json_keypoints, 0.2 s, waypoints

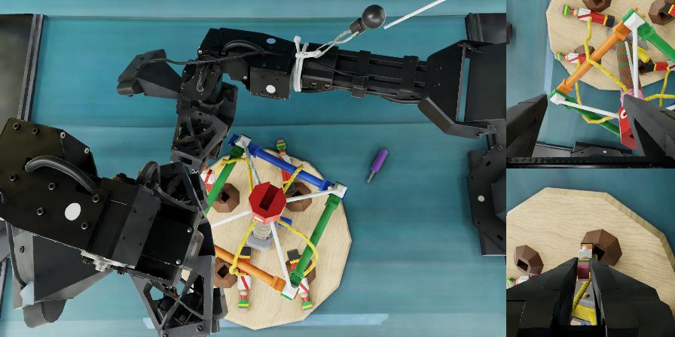R 46 87 118, -34 17 -93, 87 -32 -37, 8. L -122 67 301, -2 -10 -99, 98 20 -4, 59. Camera -160 12 775, 28 -1 -96, 0 -100 1
{"right": {"points": [86.2, 66.8, 229.4, 33.5, 91.5, 123.5, 58.2, 82.6, 112.9]}, "left": {"points": [-120.3, 79.2, 420.7, -83.6, 74.4, 299.9, -161.0, 58.8, 302.9]}}

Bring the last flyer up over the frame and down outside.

{"right": {"points": [86.0, 67.0, 229.6, 34.4, 91.3, 123.2, 57.0, 83.2, 113.5]}, "left": {"points": [-118.3, 77.5, 420.9, -81.2, 72.9, 300.1, -159.4, 56.9, 303.0]}}
